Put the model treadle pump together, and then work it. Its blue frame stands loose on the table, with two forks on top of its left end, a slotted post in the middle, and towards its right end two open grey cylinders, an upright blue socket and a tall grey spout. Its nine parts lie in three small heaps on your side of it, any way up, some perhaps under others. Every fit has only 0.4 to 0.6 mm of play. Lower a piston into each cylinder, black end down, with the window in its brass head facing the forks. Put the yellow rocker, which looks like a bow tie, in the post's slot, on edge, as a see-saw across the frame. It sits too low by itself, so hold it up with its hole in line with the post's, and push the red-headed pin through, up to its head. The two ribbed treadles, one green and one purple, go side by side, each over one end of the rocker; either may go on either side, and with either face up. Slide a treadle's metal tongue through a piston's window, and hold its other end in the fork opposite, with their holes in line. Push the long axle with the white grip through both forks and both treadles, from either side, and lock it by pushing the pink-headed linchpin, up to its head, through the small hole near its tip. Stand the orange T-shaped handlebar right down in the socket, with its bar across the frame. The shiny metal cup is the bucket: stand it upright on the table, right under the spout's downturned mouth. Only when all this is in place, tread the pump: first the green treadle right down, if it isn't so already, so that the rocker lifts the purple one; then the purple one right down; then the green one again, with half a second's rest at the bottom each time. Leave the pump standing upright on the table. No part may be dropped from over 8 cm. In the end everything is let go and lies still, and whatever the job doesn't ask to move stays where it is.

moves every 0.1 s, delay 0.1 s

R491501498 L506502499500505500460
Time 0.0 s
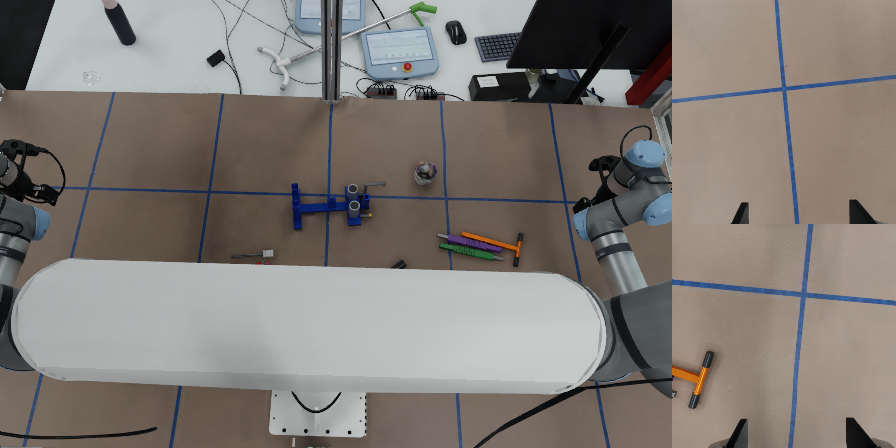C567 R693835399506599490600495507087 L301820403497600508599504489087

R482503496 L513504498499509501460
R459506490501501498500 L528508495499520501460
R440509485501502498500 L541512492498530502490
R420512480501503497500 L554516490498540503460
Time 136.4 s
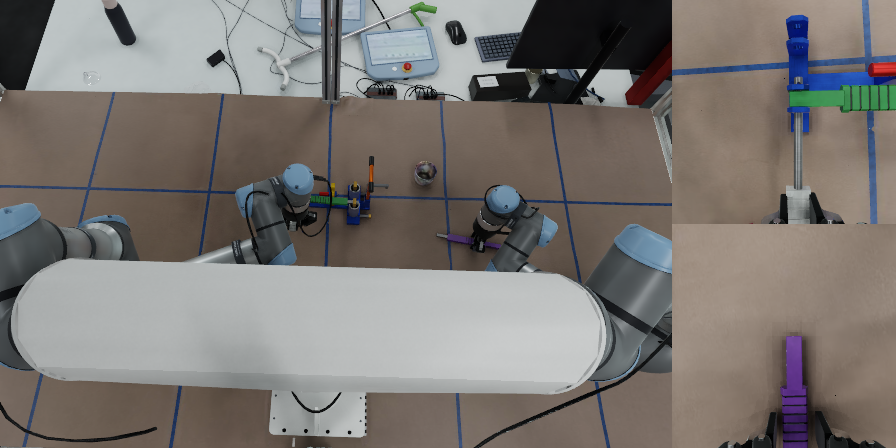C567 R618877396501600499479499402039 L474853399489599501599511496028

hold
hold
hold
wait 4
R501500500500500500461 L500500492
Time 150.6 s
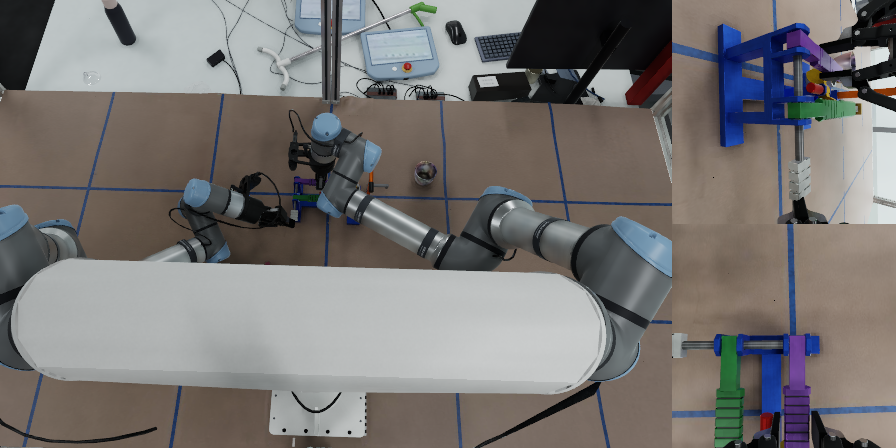C567 R493855437494600501503499600031 L476854401582557495557418497000

L500500502
hold
hold
hold
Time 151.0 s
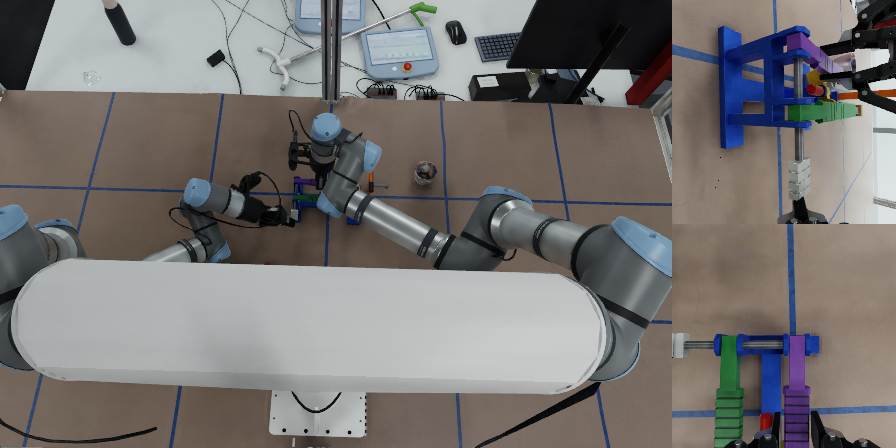C567 R493855437494600501503499600031 L476854402582558496558418497000

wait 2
R501490500
R501480500
R505467500500500500540 L500500502
R510457502500500501540 L501500504
R528448505501502504540 L501500507
R544441507501503506540 L502500509
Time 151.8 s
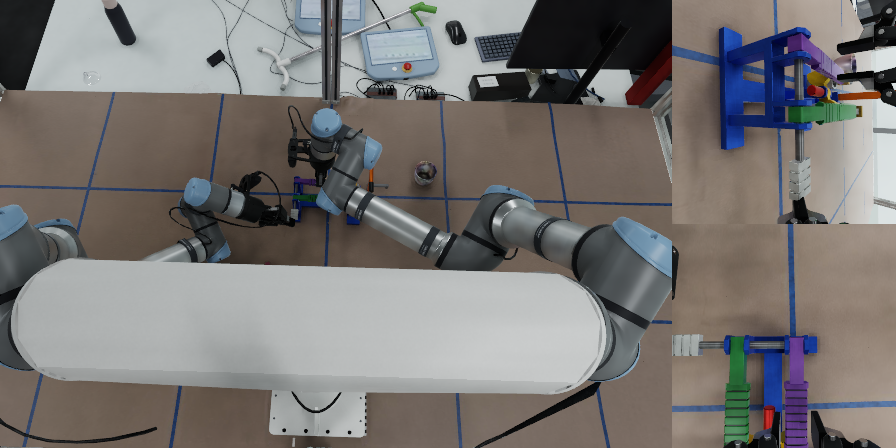C567 R494848437494600502503499600039 L476854402582558496558418497000

R560433509502504509540 L502500510
R572427511502505511524 L502500512
R579425511503506512517 L502499514
R584423512503506513517 L501499516
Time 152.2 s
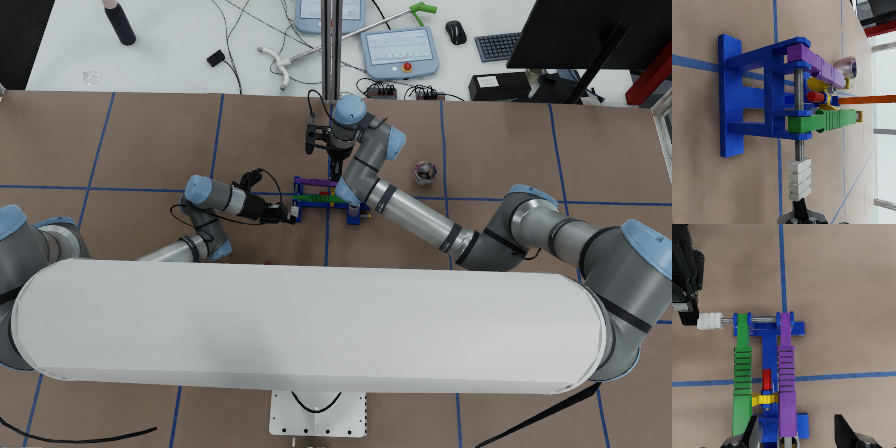C567 R506833439487599503506498600078 L476854405582558496558418497000

R592441512503507515500 L501499515
R599459513503508516500 L501499513
R601491513503508517500 L500500510
R601517513503507516500 L500500508
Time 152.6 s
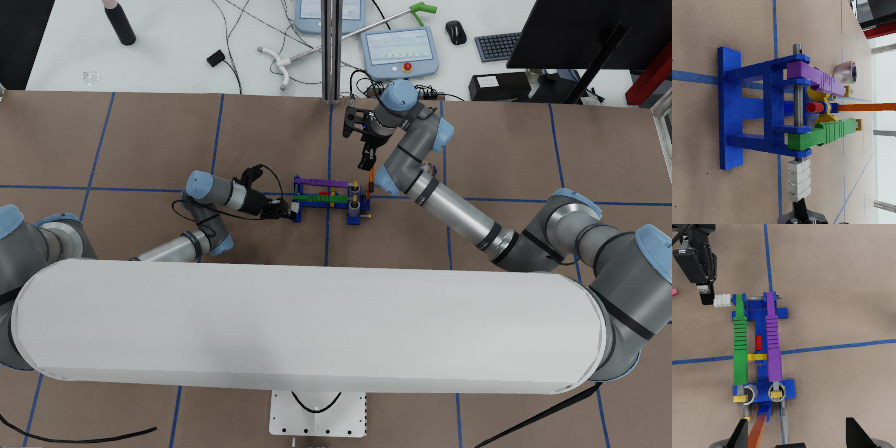C567 R527818442476597507512496599087 L476854408582558496558418497000

R599538513502507516500 L500500505
R597551512502507516500 L500499503
R597560513502507515500 L500499502
R596564512501507515500 L500499502
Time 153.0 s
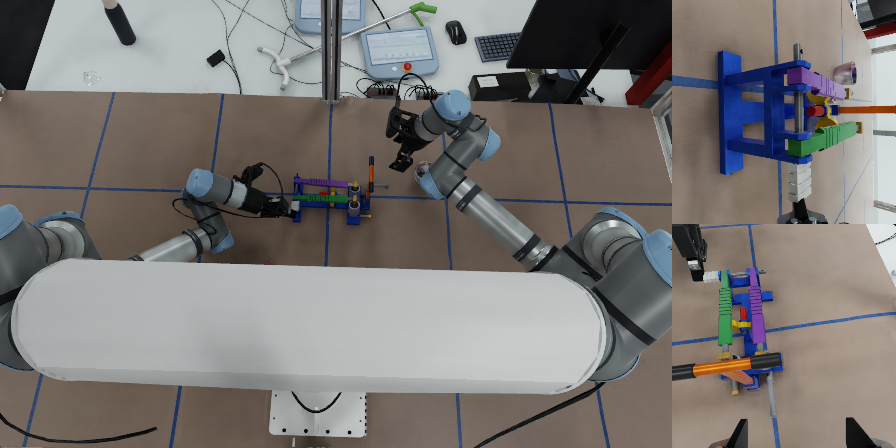C567 R550825445463592511519496598087 L476854409582558495558418497000

R596566512501506515500
R596566511501506515500
R591563510501506515500
R587559509501505514500
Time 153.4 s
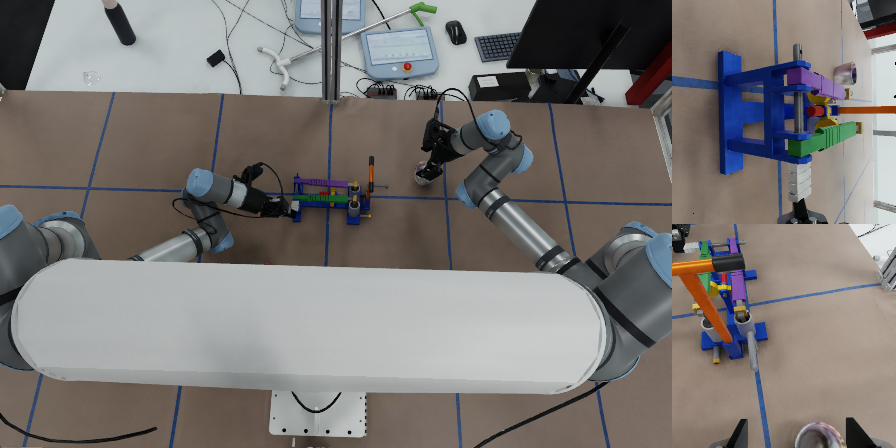C567 R572841447453587515524497597087 L476854409582558495558418497000

R575551508500505512500
R565543506500504510500
R549532505500503508500
R536522504500502506500
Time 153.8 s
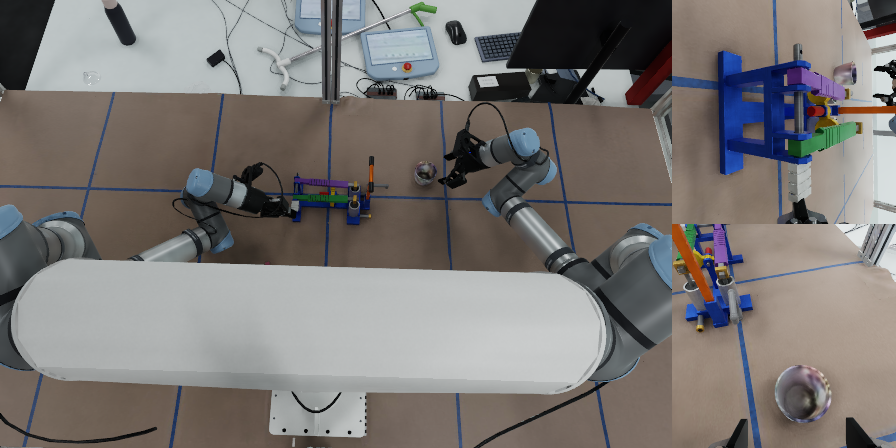C567 R591855449445581517529499596087 L476854409582558495558418497000

R523514503500501504500
R514507502
R508503502
R504500501
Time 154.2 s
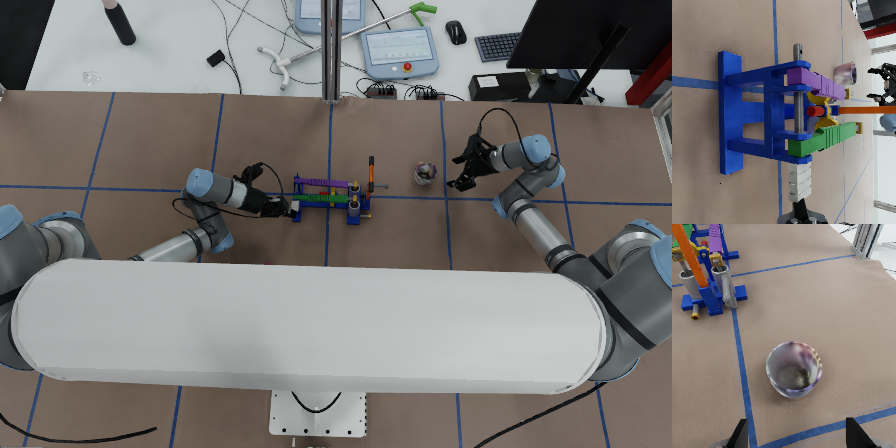C567 R598859449441579518530500595087 L476854409582558495558418497000

R502499501
R501499501
R501499501
hold
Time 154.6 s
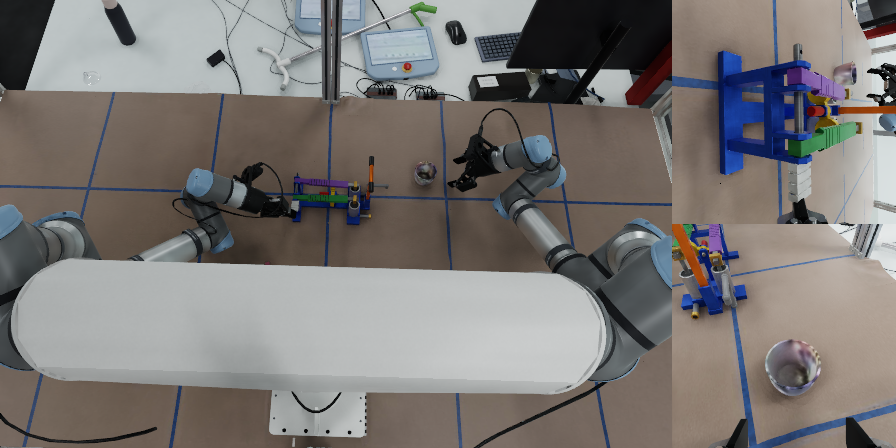C567 R598859450441579518530500595087 L476854409582558495558418497000

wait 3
R490501503 L500499494
R481501505 L499500486500499500500
R467504509 L494501478497498506530
R455508511 L487505469493497513530
R453513511 L478508463488495523530
R455517511 L471510458484493531530
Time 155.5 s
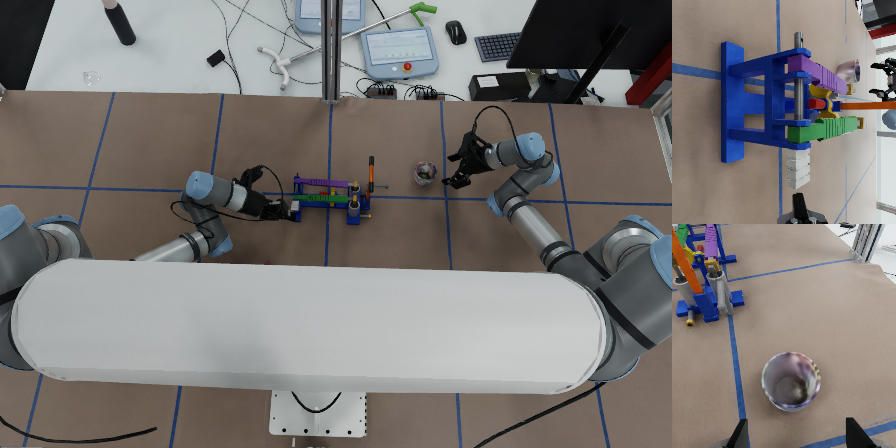C567 R592859452441579518530500595087 L476854406579561496561421500004

R460522509 L465511455482491537521
R464527508 L461512453481490541506
R471525506 L459511452482489543500
R476523505 L458511452482489543500
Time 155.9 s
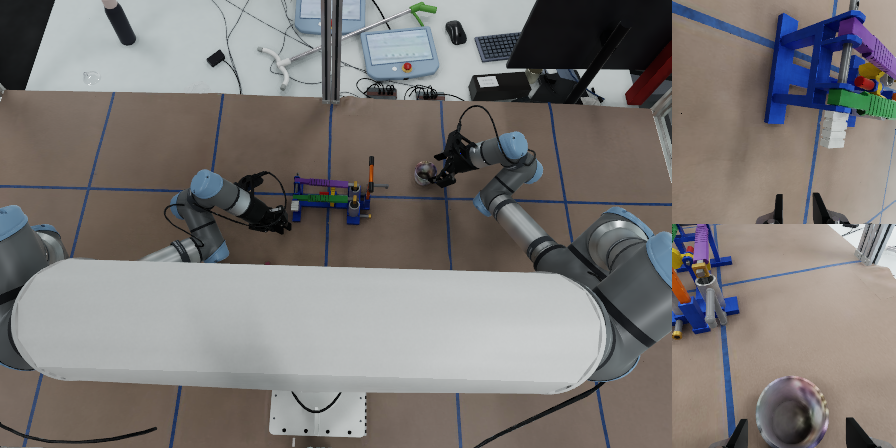C567 R583864455441579518530500595087 L469856397559580491581442514030

R483516502 L459509455485489541500
R489511501 L462508458487489538500
R493507499 L467507463489491533500
R496504499 L472506469491492528500
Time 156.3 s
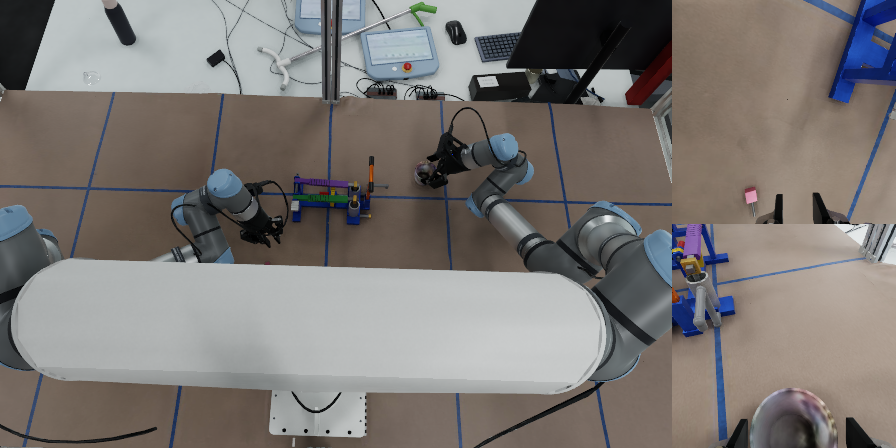C567 R578868456441579518530500595087 L459859387529594484593476528030

R497503499 L481503476494494521500
R498502498 L486502482496496515500
R498502499 L492501488498498510500
R499501499 L496500492499499506500
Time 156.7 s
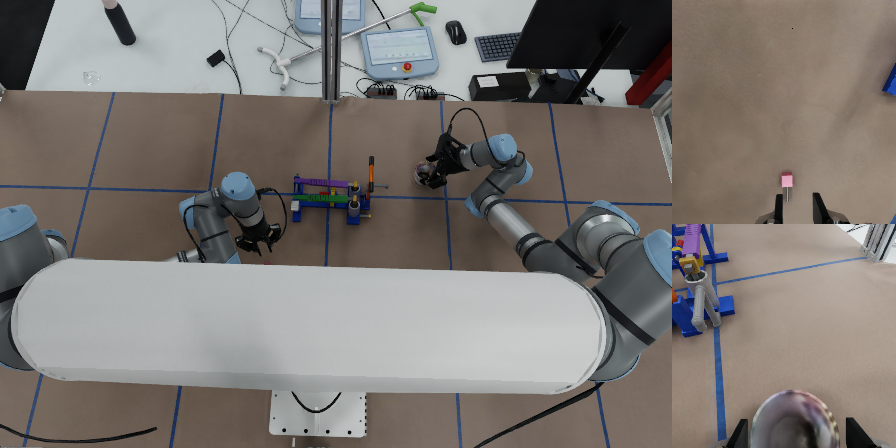C567 R578869456441579518530500595087 L453860381511597480594496534030

L499500495499500503500
L500500497
L501500498
L501500498
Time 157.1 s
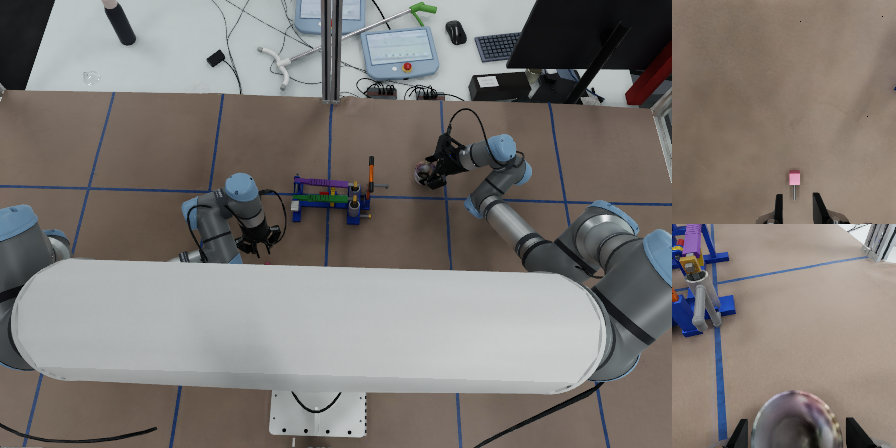C567 R577869456441579518530500595087 L452860380508598480594500535030

hold
hold
hold
hold
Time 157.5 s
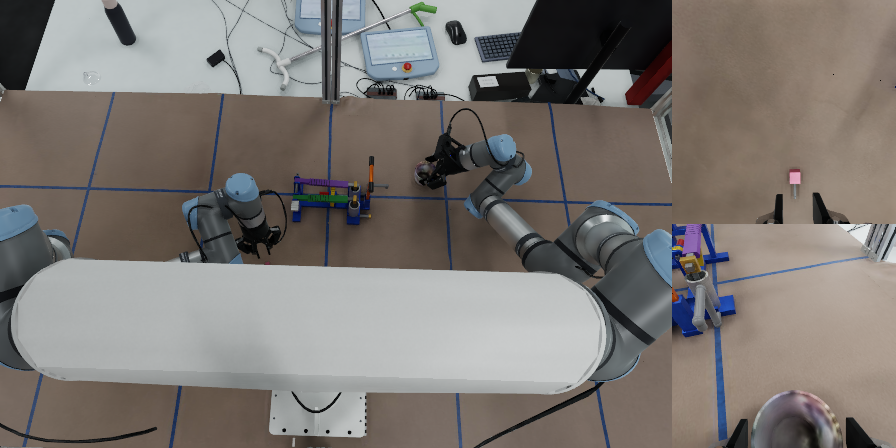C567 R577869456441579518530500595087 L453860379508598479594500535030

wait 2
R501500500500500500460 L500502501497499498500
R501500500500501500460 L500504501493499497500
R501500500500501500460 L500509501485499494500
L500513502478499491500
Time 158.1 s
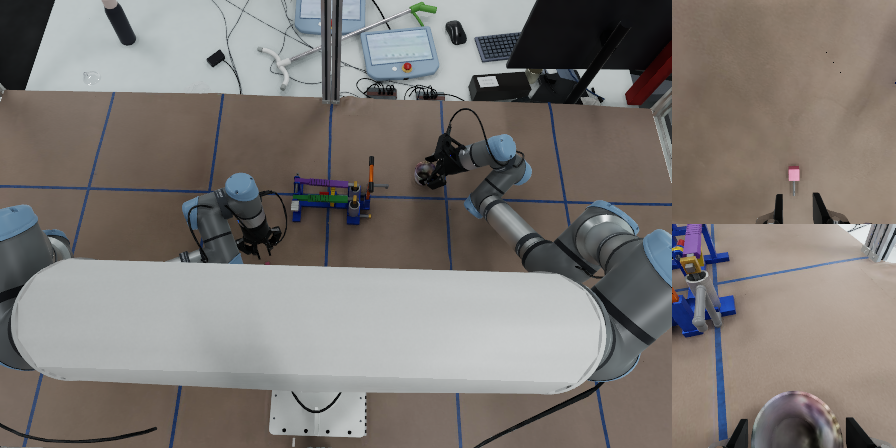C567 R577869456441579518530500595080 L453861379509597477594500535030

R502499500500500500460 L500517501472500489500
R502498500500500500460 L500518502468500487500
R500493498500500500460 L500518502469499488500
R498488496 L500518502471499488500
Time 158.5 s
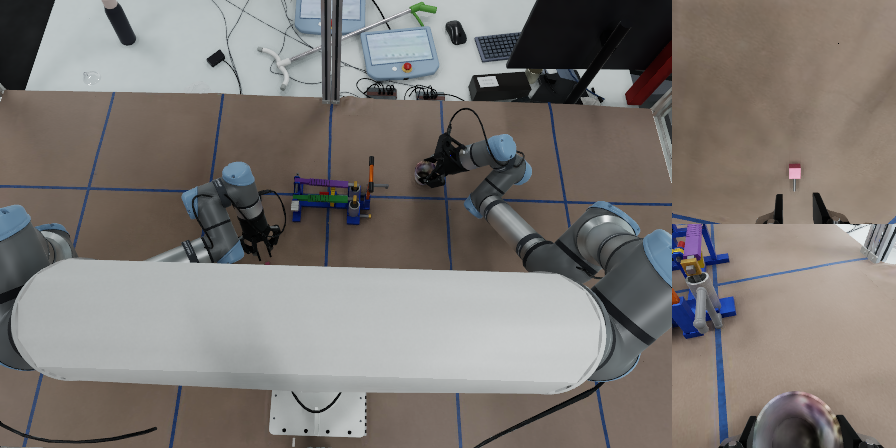C567 R577868456441579518530500595074 L453865378516589456594500534030

R486489483500496500490 L501521501478499491500
R473491471500492500490 L502524499485499493500
R463495459500489500490 L502524498491499496500
R455500451500487500490 L501523497495499498500
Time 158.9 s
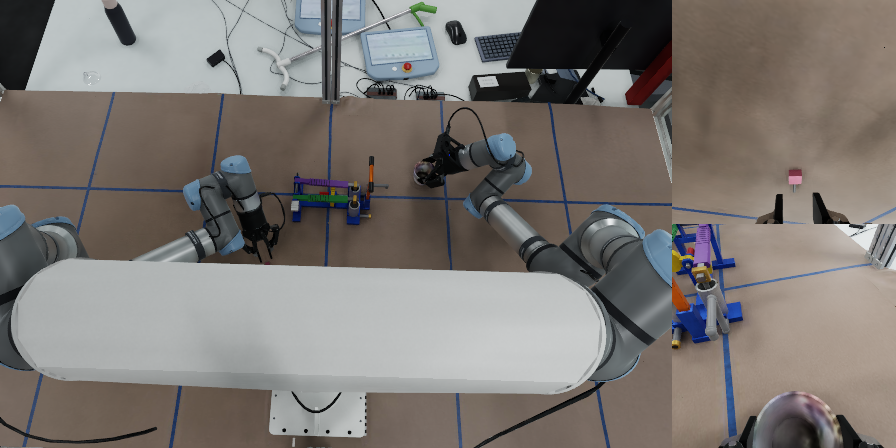C567 R575865453441579517528500596073 L454870378523576440594500535030

R457503452500488500490 L501520497
R460506456500489500490 L501517496
R469506465500491500490 L501512497
R477506474500493500490 L500507498
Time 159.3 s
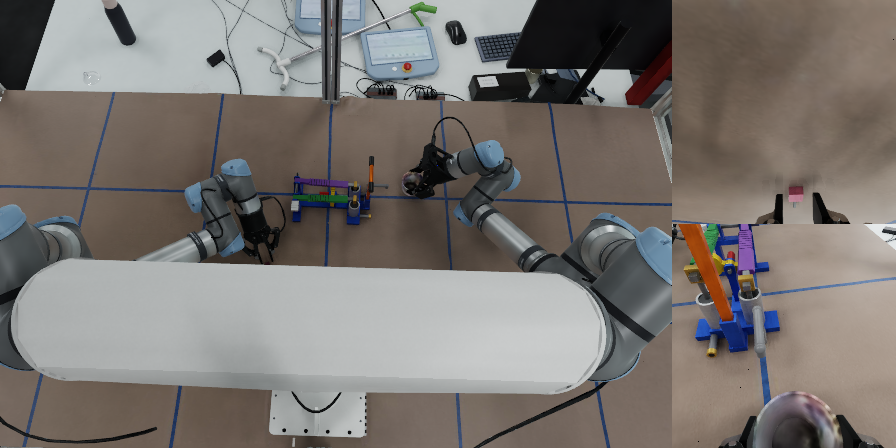C567 R564865443439579511518500598074 L454874377524574437594500535030

R485505483500496500490 L500504499
R491504489 L500502500
R495503494
R497502496
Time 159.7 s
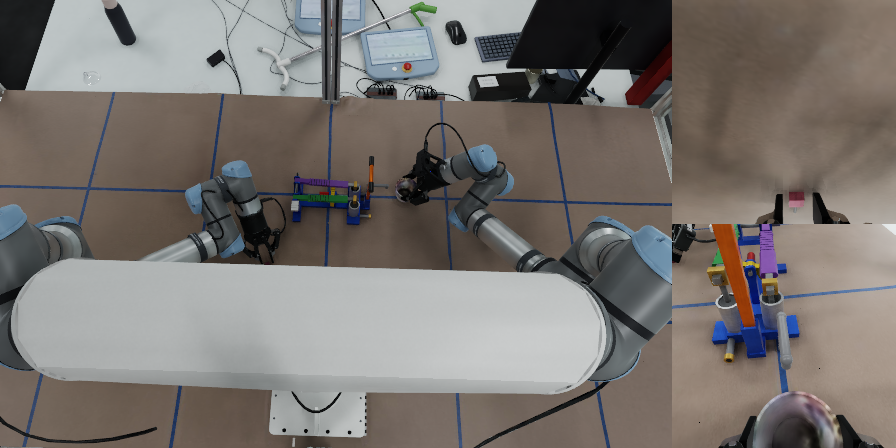C567 R560866438439579508514500599074 L454875377524574437593500535030

R498502497
R499501498
R499501499
hold
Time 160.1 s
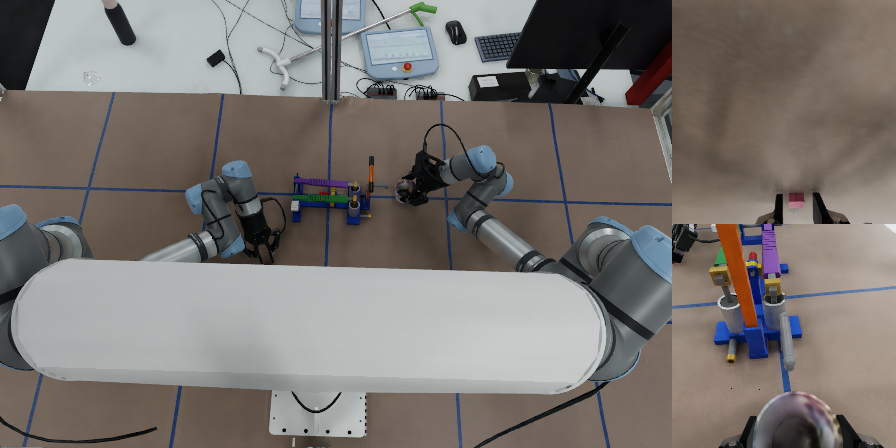C567 R559867437439579508514500599073 L454876377524574437593500536030

hold
hold
R497502501 L500500500500500500470
R494504502 L500500500500500500470
R487505502 L500500500500500500470
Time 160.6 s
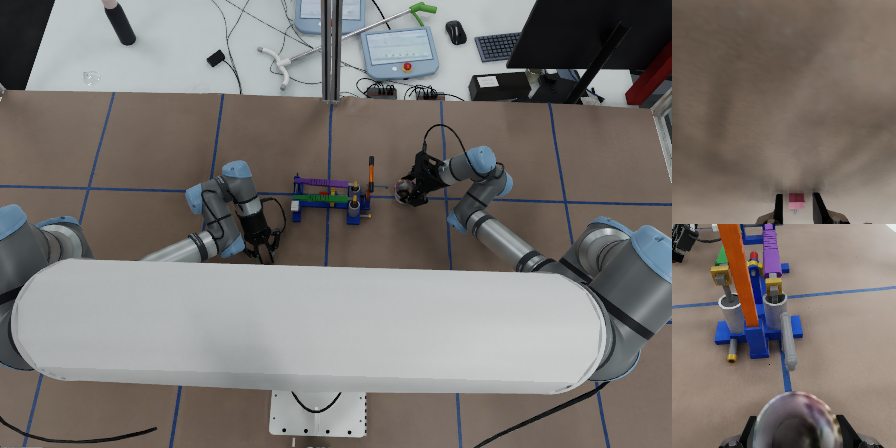C567 R559867437439579508513500599073 L454876377524574437593500536030

R480504502
R475502502 L500500500500500500479
R471501502 L500500500500500500487
R469500502 L500492500501500500487
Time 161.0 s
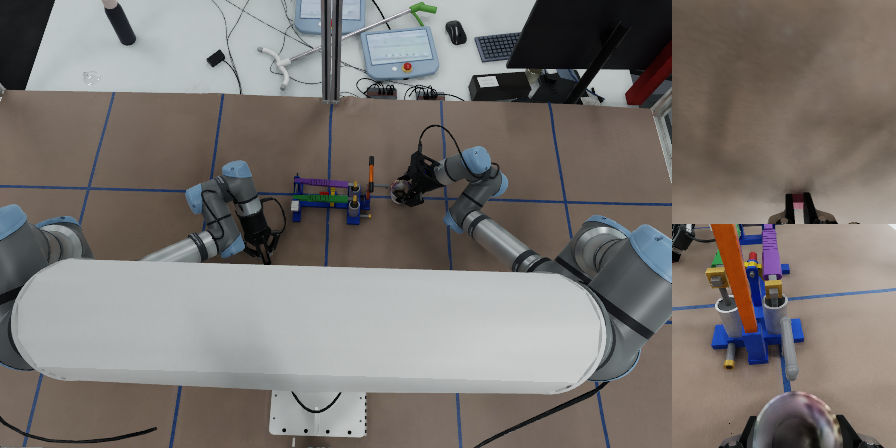C567 R555868438439579508513500599073 L454876377524574437593500536013

R467500502 L500483501501500500487
R471500502 L502473509507502497490
R474501501 L503467518512504495490
R481501501 L505461532522506492490
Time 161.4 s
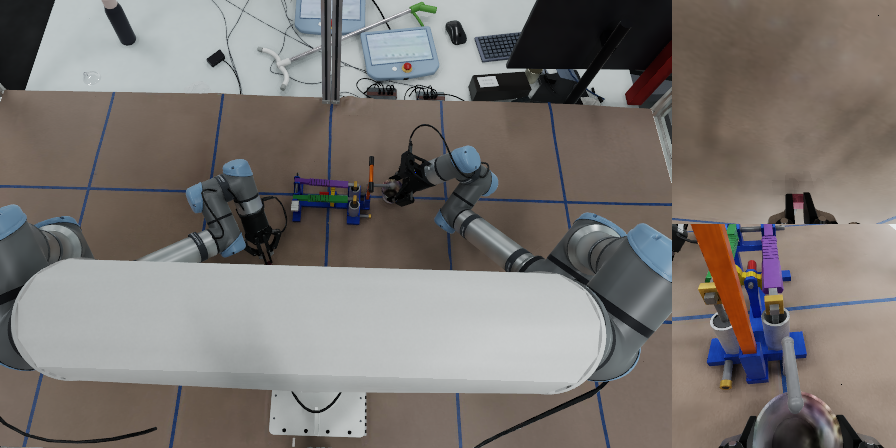C567 R548868438439579508513500599073 L455872377524575438594498535013

R486502501 L509456542529509489490
R491501501 L511452550535511488490
R495501501 L513450555538512487490
R497501500500500499514 L514448558541513488490
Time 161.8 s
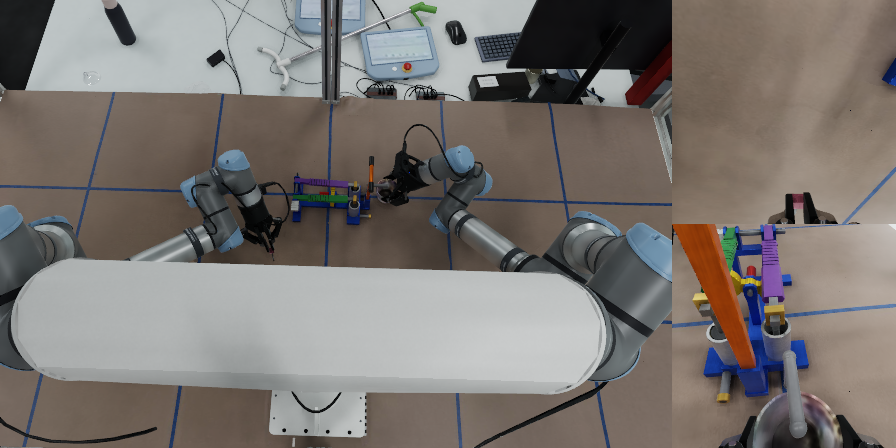C567 R544868438439579508513500599073 L458862386527584454595484526013

R499501500500500499514 L514447560542513488490
R499501500500500499514 L514447560542514490490
R499501500500500500514 L514447561543514491490
R505493499500500500511 L515453561544515493490
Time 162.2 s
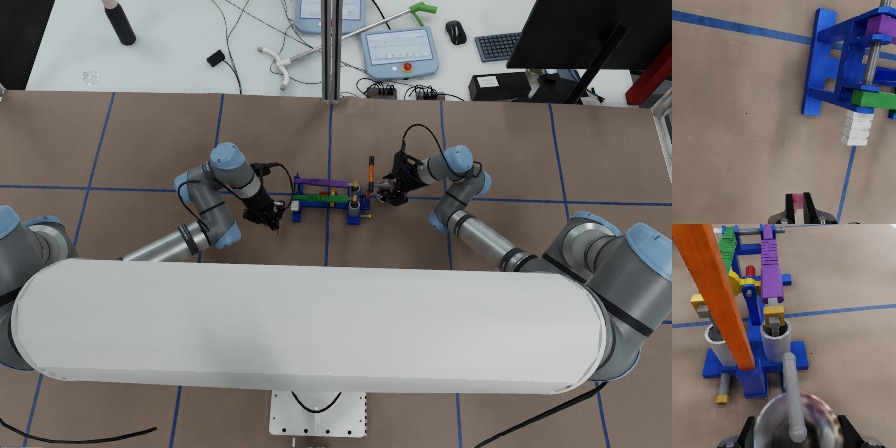C567 R544869438439579508513500599082 L462850400533592481594468507013

R511485499 L515458562545515494490
R520474498 L515468564546515496490
R528464499 L516476564547515498490
R527456509500500503500 L517484564548515500490
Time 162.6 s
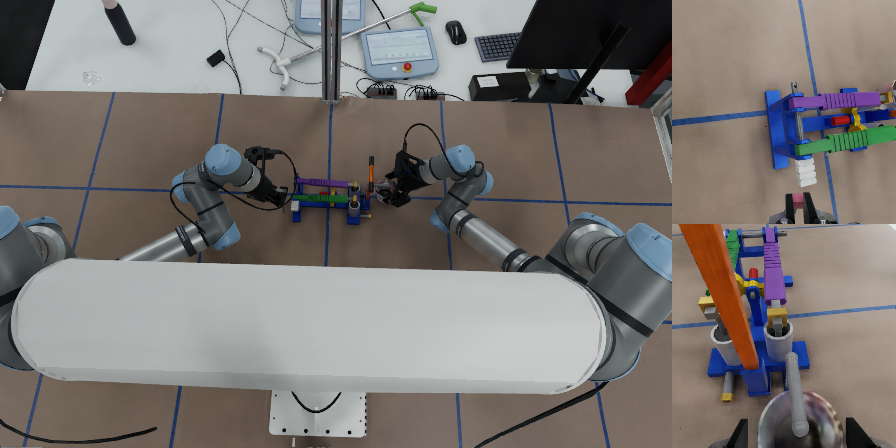C567 R546866438439579508513500599087 L467840415538592511591464482013

R523450519501499505500 L517489564548514501490
R512457535501499506500 L515497559545512503490
R503464547501498507500 L514503555541511504490
R494477552501499505500 L512506546535509504490
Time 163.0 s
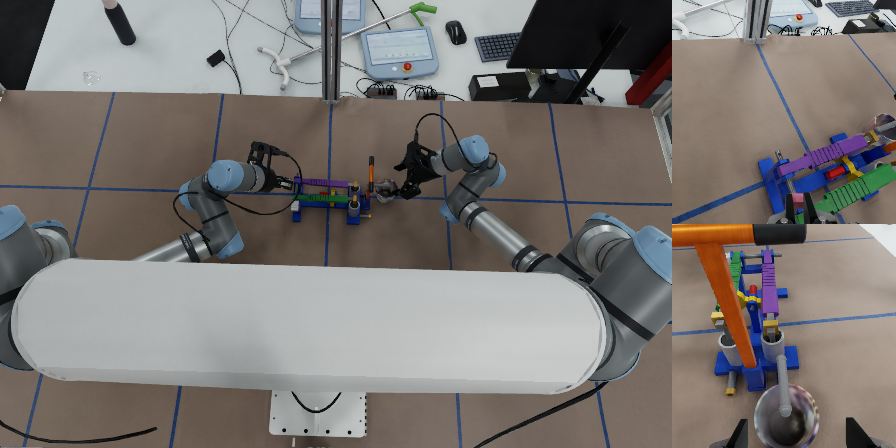C567 R551856441437577508512500599087 L471838431542581541588476458013

R489488553500499504500 L511508539530507504490
R489495544 L508508529523505503490
R490498535 L506507521517504502490
R493499523 L504505513511502501490
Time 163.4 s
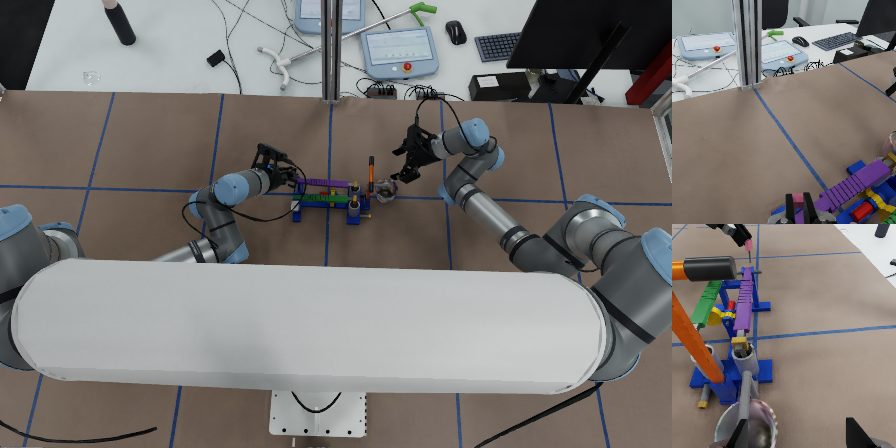C567 R549853453434575507511500599087 L474839441543569558585490448013

R496498514 L502503507506501501490
R498498508 L501501504503501500490
R500498505
R500498504
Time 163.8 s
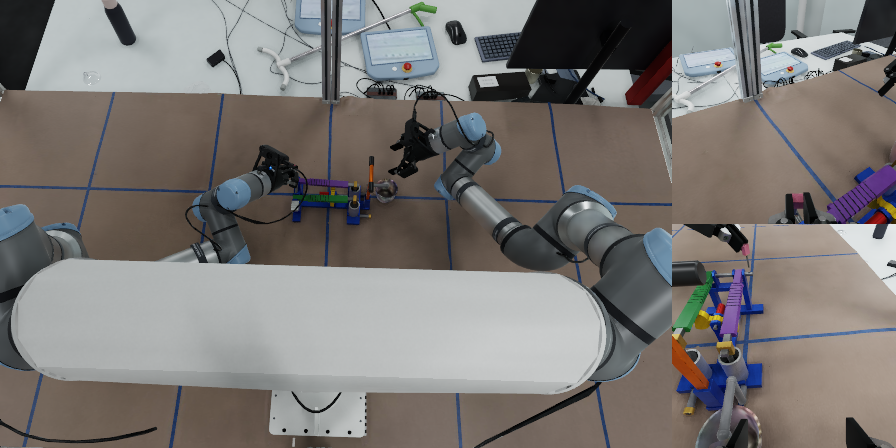C567 R548853457434574507511500599087 L475840443544565562584494446013

R501497503
R501497503
R501498502
hold
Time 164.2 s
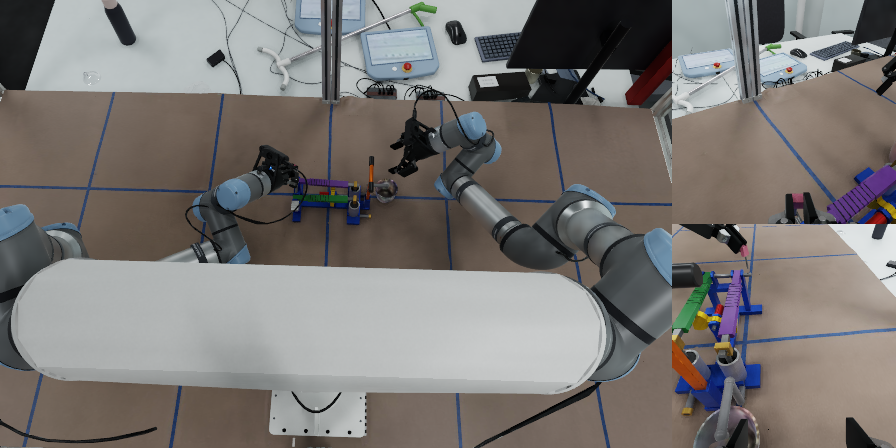C567 R548853457433574507511500599087 L475840443544565562584494446013

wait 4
L501502499
L502504498
L502505498
L502506498
L503506497
L502506498
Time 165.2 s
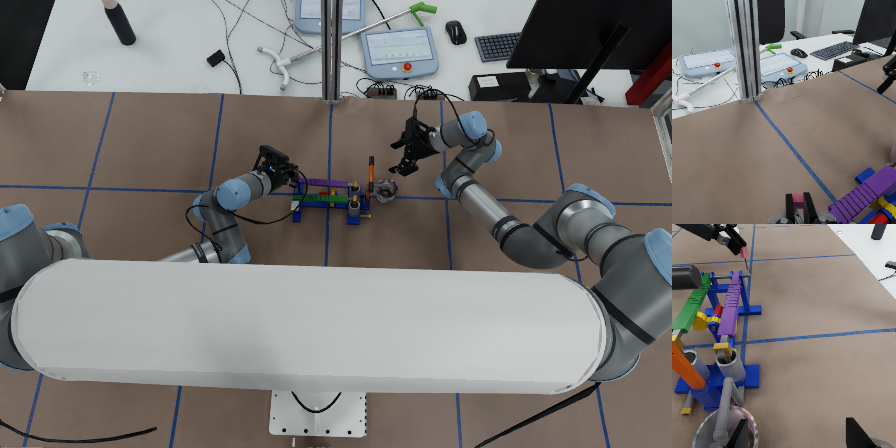C567 R548852458433574507511500599087 L475841443544565562584495446013

L502505498
L502504498
L502504498
L502504498
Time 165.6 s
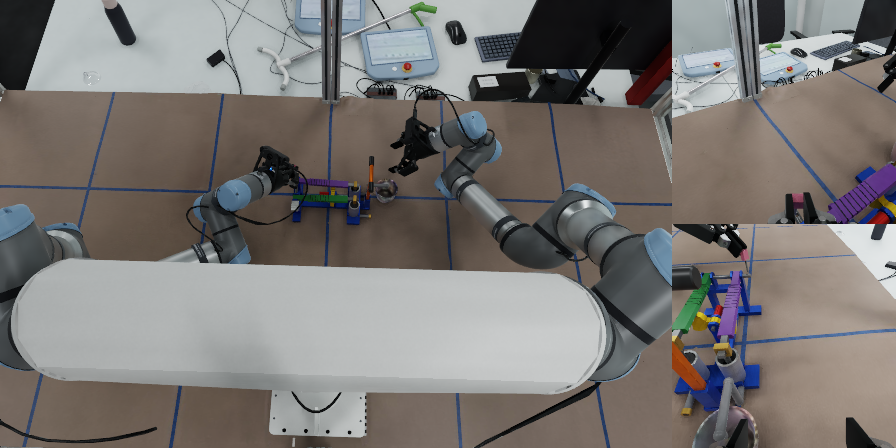C567 R548852458433574507511500599087 L475842443544565562584495446013

L502504498
L501503498
L501503499
L501502499
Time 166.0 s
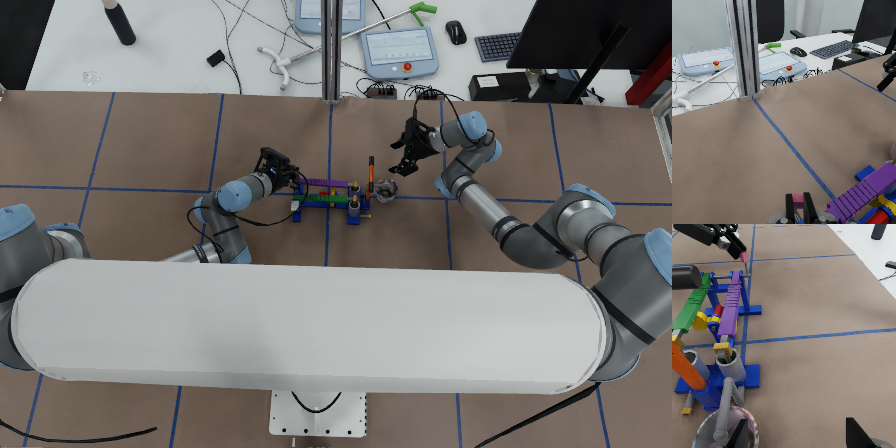C567 R548852458433574507511500599087 L476843443544565562584494446013

L500502500
L500503500
L500503499
L500503499
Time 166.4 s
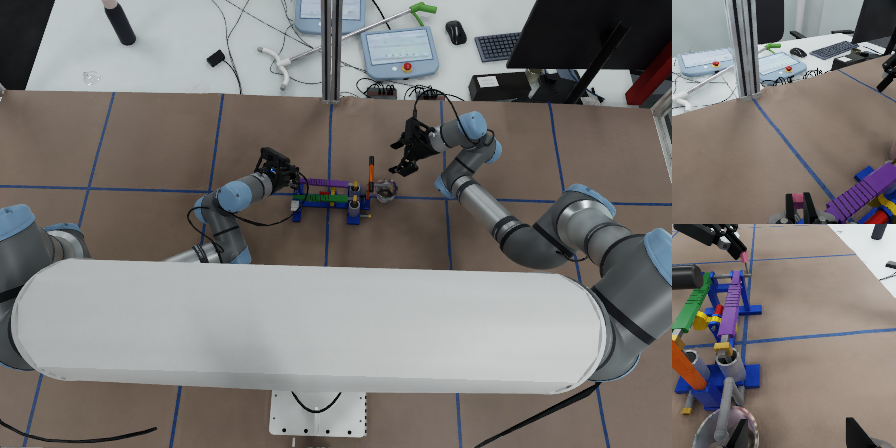C567 R548852458433574507511500599087 L476843443545564562584494446013

L500503499
L500503499
L499503499
L499503499
L499503498
L499503498
L499503498
L499503499
L499500499
L499497499
L499497499
L499496500
L499497500
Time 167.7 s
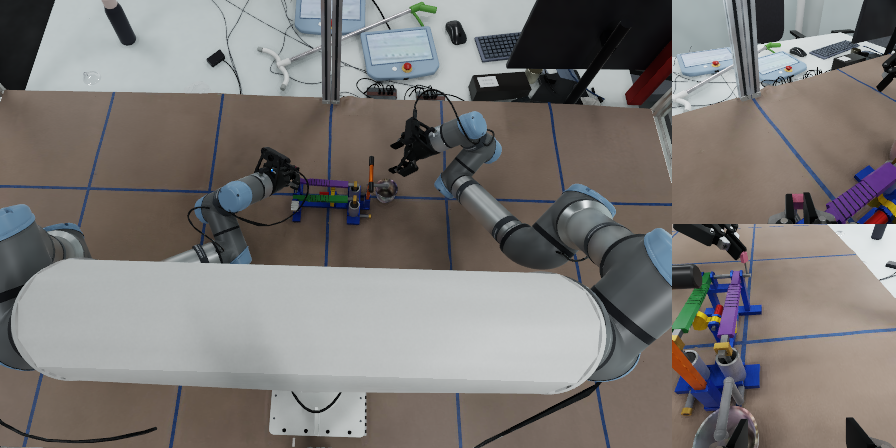C567 R548852458433574507511500599087 L476843443544565562584494446013

L498499501
L498500501
L498501501
L498501501
L498501501
L498502501
L498502501
L498502501
L499502501
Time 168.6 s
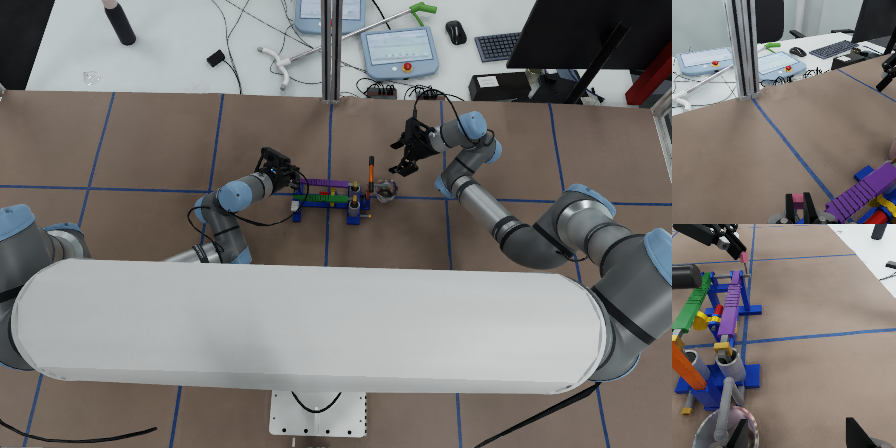C567 R548852458433574507511500599087 L476843443544565562584494446013

L499502501
hold
hold
hold
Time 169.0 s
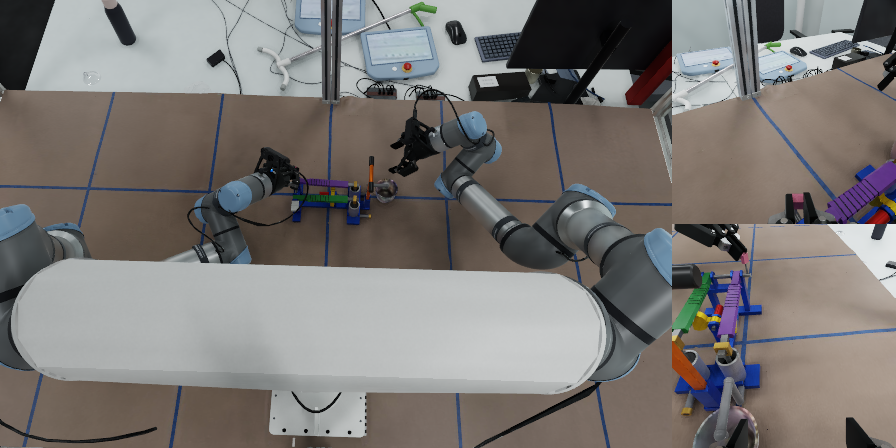C567 R548852458433574507511500599087 L476843443544565562584494446013

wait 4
L500502500
L501504500
L501507499
L501509499
L501511499
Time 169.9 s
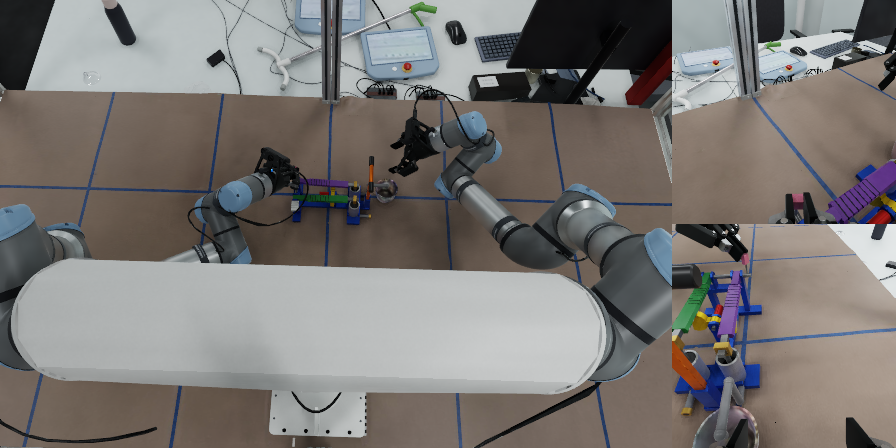C567 R548852458433574507511500599087 L476844443544565562584494446013

L501512499
L501512499
L501512499
L501509499
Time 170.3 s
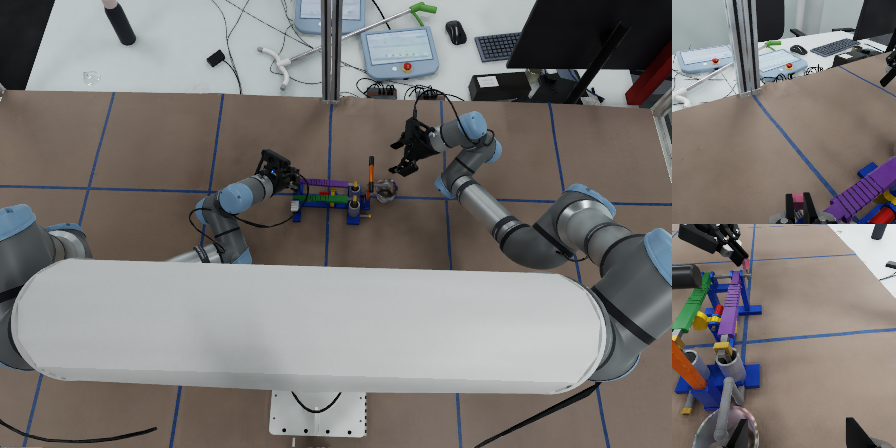C567 R548852458433574507511500599087 L476846443544565562584494446013

L501505499
L501503499
hold
hold
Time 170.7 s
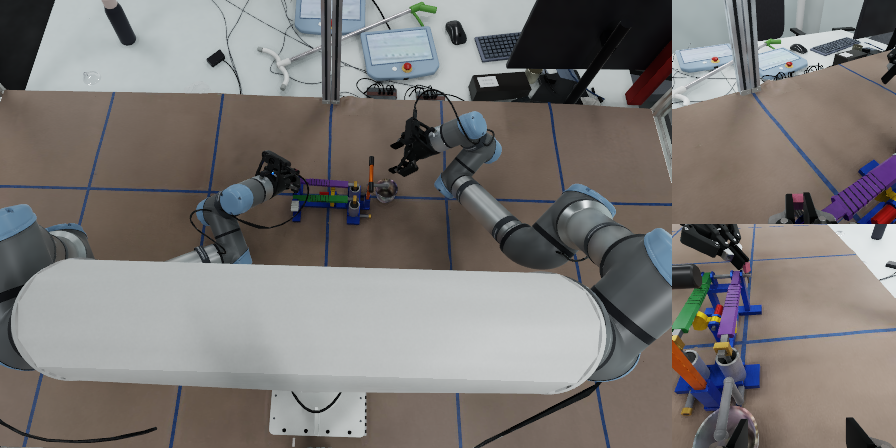C567 R548852458433574507511500599087 L476848443544565562584494446013

hold
L501501499500500500514
L501501499500500500508
L501501499500500500508
L501501499500500500508
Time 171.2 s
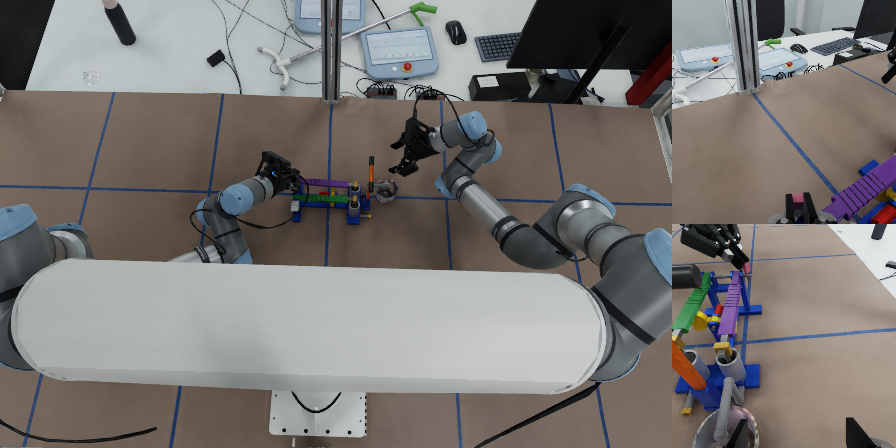C567 R548852458433574507511500599087 L476848443544565562584495446013

L498493495500500500507
L496486491
L495477486499499500479
L492473482498499501479
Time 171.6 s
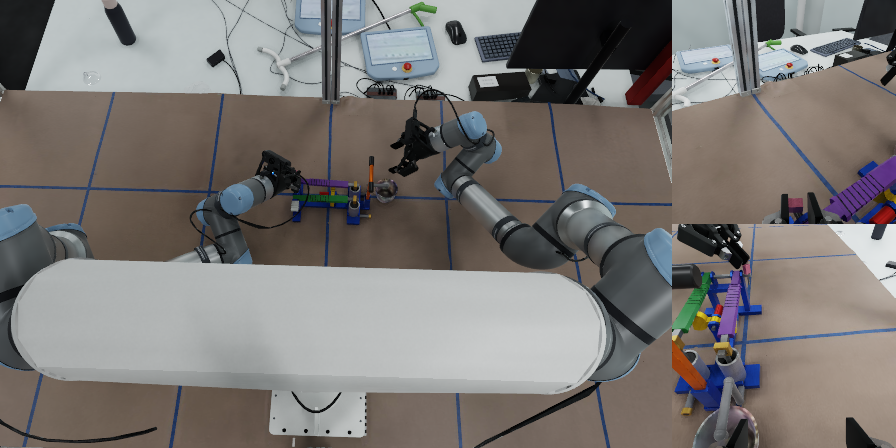C567 R548852458433574507511500599087 L476846443544565562584495446021

L502479478490495502479
L513487476483491504490
L526496473475485507488
L536501471469481509500
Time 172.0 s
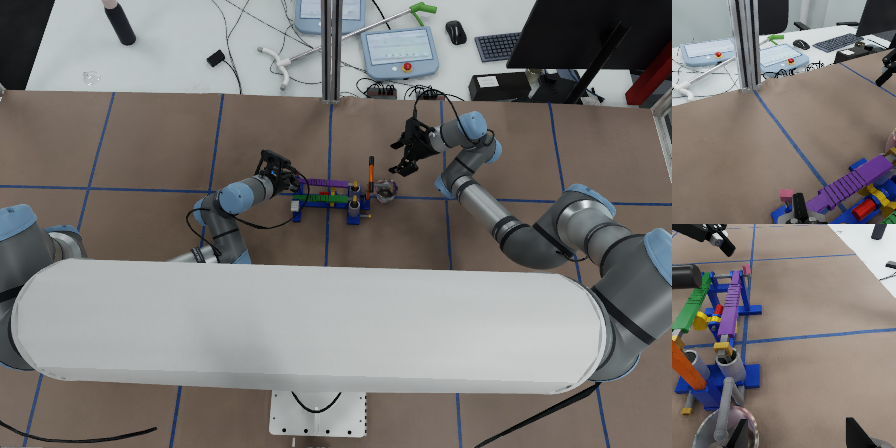C567 R548852458433574507511500599087 L476842438540570559586493450000

L545504469467477511500
L547506468466475512500
L546507469468475513500
L543509470471476513500
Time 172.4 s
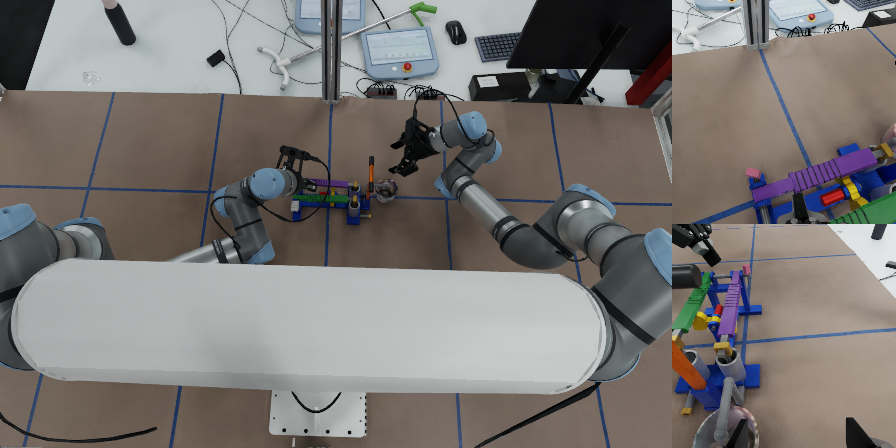C567 R548852458433574507511500599087 L485843431524586544594490468000

L537508473476479512500
L532507477480482510500
L525506482485486508500
L519504486489490506500
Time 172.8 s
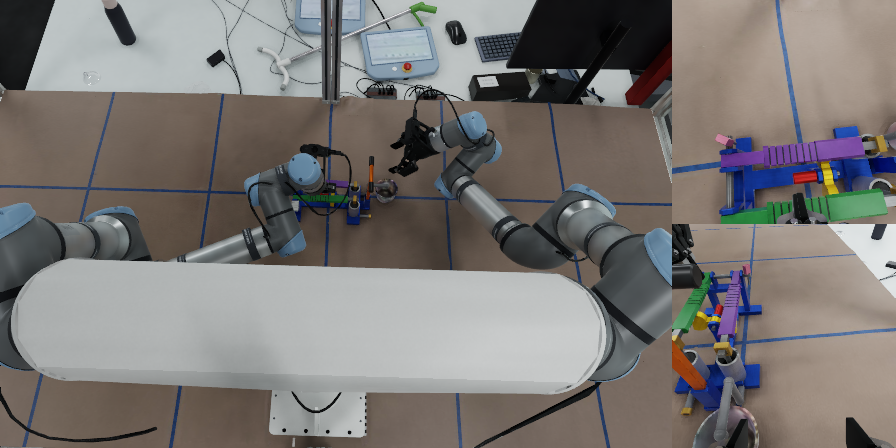C567 R548852458433574507511500599087 L494845425507596528599496488000

L513503490493494504500
L508502493496496502500
L505501496
L504501497
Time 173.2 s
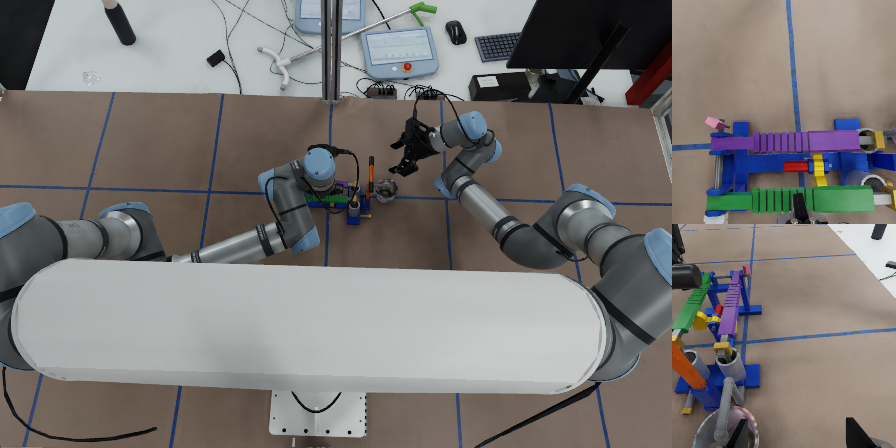C567 R548852458433574507511500599087 L497846423501598521600500494000

L503500498
L503500498
L502500498
L502500499
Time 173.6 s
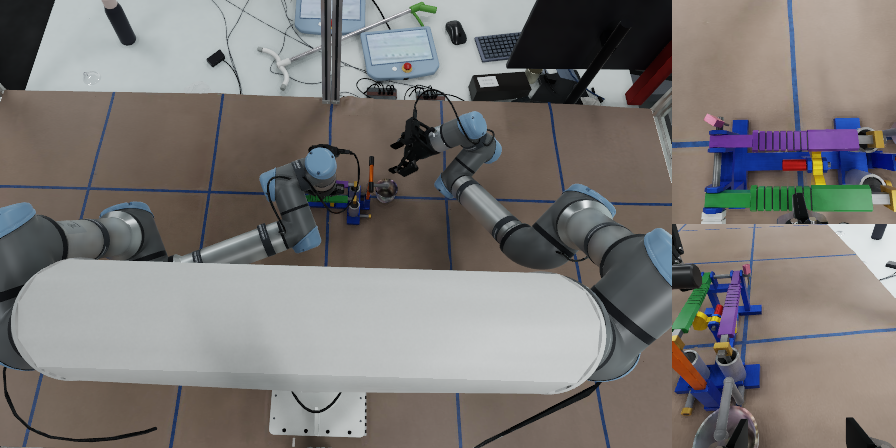C567 R548852458433574507511500599087 L498846422501598521600500495000

hold
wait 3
L500505501
L501511502
L500514501
